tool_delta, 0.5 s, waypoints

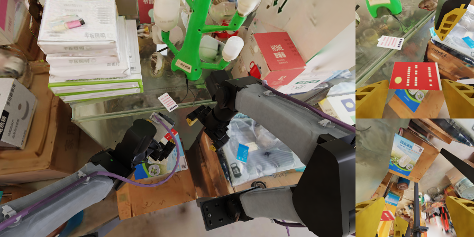R 149 551 191, -18 98 -13, 65 2 -76, 93. L 11 553 191, 47 64 61, 78 2 -63, 79. Camera 615, 11 91 41, 99 -12 0

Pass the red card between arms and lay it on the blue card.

R472454504499499504501 L492519491479504514497
